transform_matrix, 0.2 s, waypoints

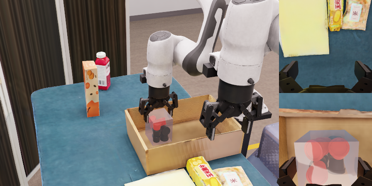R 367 -159 96, 0 0 -100, -100 -7 0, 85. L 330 249 320, 0 -1 -100, -100 -1 0, 85. Camera 704 811 810, -23 -83 -51, -96 26 0
right matrix: 0.071 -0.997 -0.005 0.367 -0.997 -0.071 -0.003 -0.159 0.002 0.005 -1.000 0.096; gripper: 0.085
left matrix: 0.014 -1.000 -0.003 0.330 -1.000 -0.014 -0.013 0.249 0.013 0.004 -1.000 0.320; gripper: 0.085

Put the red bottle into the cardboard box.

right matrix: 0.071 -0.997 -0.004 0.371 -0.997 -0.071 0.003 -0.167 -0.003 0.004 -1.000 0.147
